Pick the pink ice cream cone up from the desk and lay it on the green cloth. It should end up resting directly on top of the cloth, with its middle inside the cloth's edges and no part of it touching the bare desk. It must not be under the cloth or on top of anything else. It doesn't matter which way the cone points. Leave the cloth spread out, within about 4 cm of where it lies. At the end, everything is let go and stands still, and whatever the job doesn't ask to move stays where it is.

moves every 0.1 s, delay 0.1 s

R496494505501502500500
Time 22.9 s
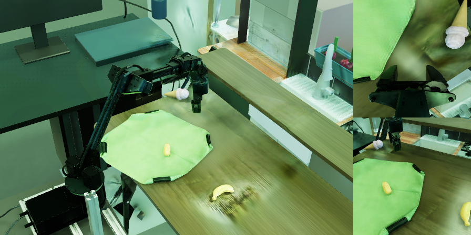C538 R518721548509599508511491599056

R492487510501505501500
R482483523502508502500
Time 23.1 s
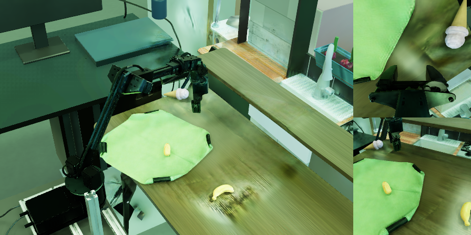C538 R518721548509599509513490599056

R473478536503509502500
R466486543503507502500
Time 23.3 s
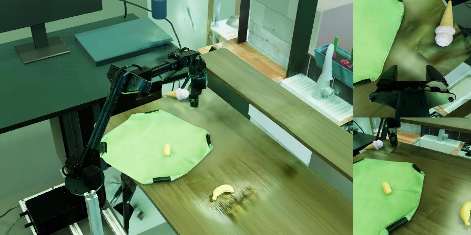C538 R516716552509599511522487597056

R463497543502506503500
R467508536501505503500
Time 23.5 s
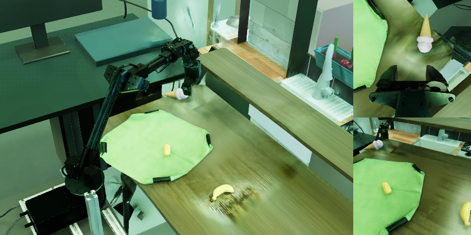C538 R511712560510598515528483595056

R472513529500504502500
R481515517
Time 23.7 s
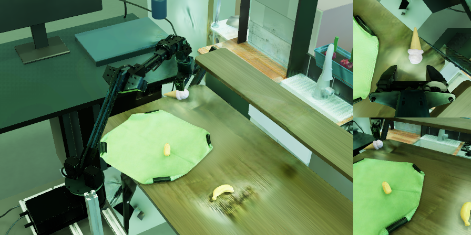C538 R507712565509598516531482593056

R488515508
R494510502
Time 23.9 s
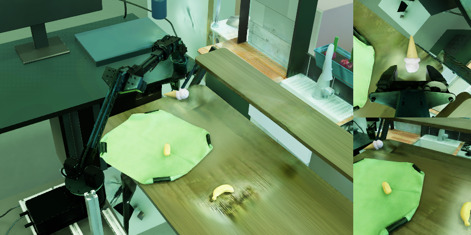C538 R503715569508598516532482593056

R497505500
R498503500
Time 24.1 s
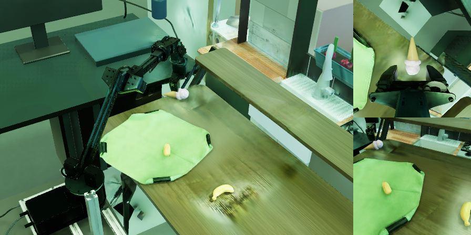C538 R503716570508598516532483593056

R498502500
R497502501
R498502500
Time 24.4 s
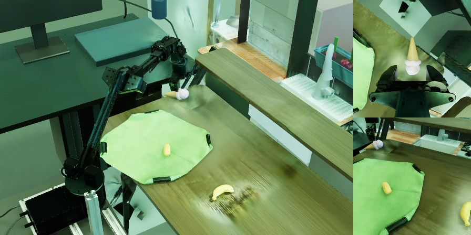C538 R503716570508598516532483593056

R498503500
R499502500
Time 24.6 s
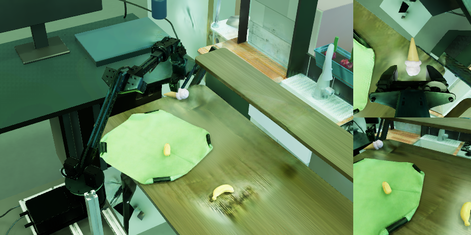C538 R502716570508599515533483593056

hold
hold
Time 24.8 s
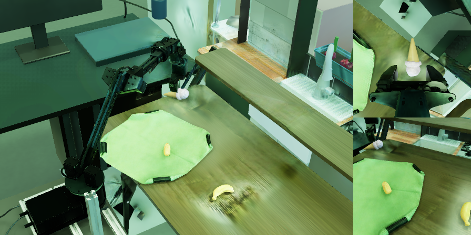C538 R502717570507599515533483593056

hold
hold
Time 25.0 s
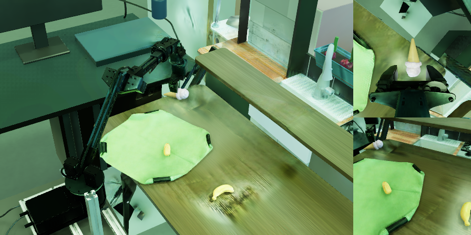C538 R502717570507599515533484593056

hold
R501507502
R502515503
R502522503
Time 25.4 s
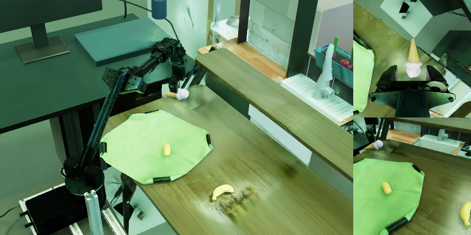C538 R502718570507599514533484593056

R503524504
R502521503
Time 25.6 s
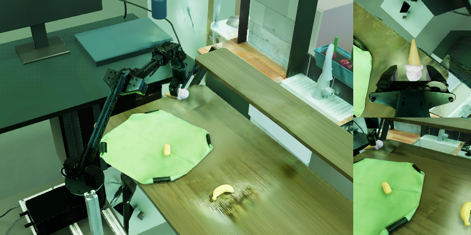C538 R502722570507599514533485593056

R502518502
R502512501
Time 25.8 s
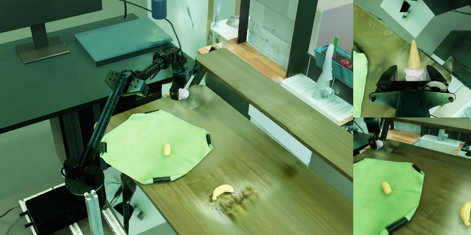C538 R503726571507599513533485593056

R501509501
R501506501500500501460
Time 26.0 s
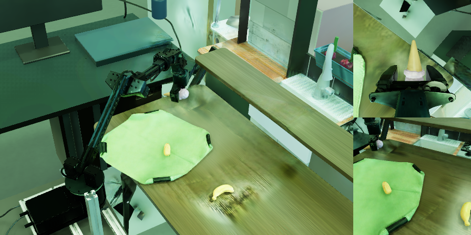C538 R503728571507599514533485593056

R501503501500500500460
R501502500500500500460
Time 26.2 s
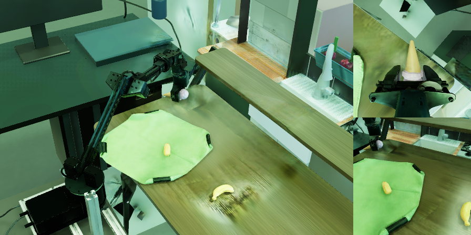C538 R503729571507599513533485593042

R501500500500500500462
R501500500500500500462
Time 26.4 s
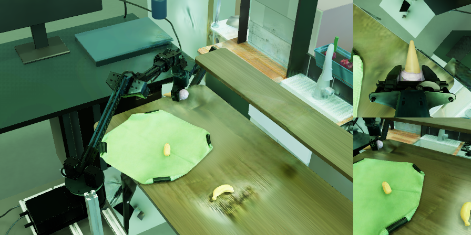C538 R503729571507599513533485593040

R501501500500500500462
R501501499
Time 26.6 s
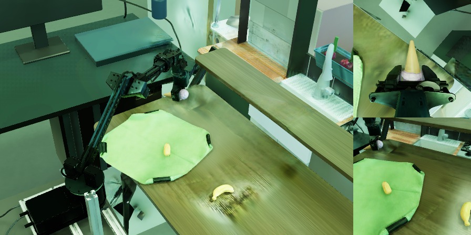C538 R503729571507599514533485593040

R500500499
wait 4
R500489500
R500479500
R495469483
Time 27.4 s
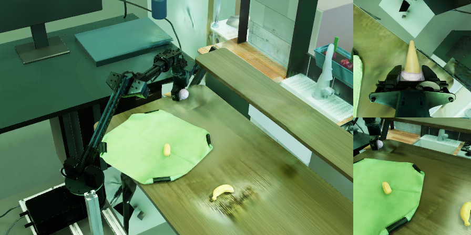C538 R503728572507599514533485593040

R489463466
R484463449503500499490
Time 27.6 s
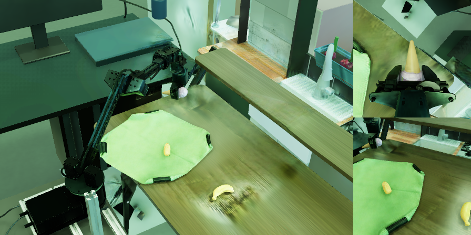C538 R501725568506599511533488593040

R483471441505499498490
R483481437503500499490
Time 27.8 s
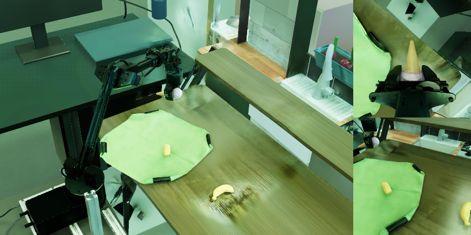C538 R496720558506599512532487594040

R485486439503501499490
R488495450503501498490
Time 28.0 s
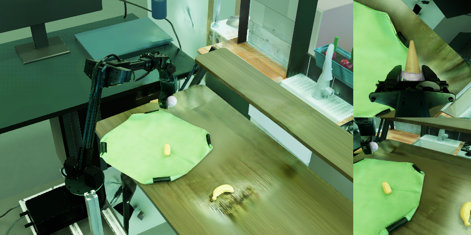C538 R492719546505599512532487594040

R490504457503501498490
R494513474
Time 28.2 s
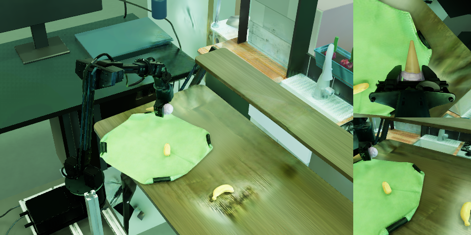C538 R490719538506599513532486594040

R498519485
R501517494
